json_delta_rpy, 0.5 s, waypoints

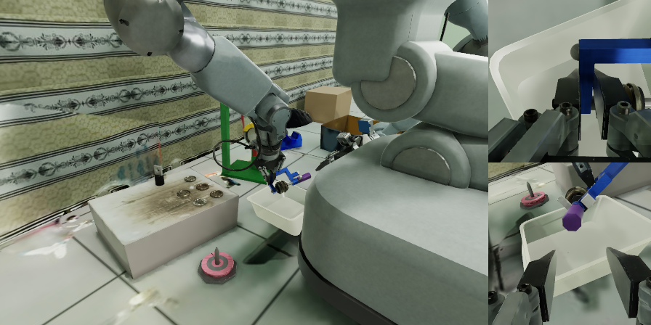R 162 -113 110, 26 93 -26, 94 -30 -17, 39. L 245 58 96, 22 -33 -92, -38 -90 23, 10. Camera -261 684 518, 64 -65 -40, -71 -70 0

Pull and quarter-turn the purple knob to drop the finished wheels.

{"right": {"position": {"x": 0.2, "y": -0.1, "z": 0.1}}, "left": {"position": {"x": -10.9, "y": -4.8, "z": -17.0}, "rotation": {"roll": -1.6, "pitch": 0.2, "yaw": 7.7}, "grip": 0.00}}
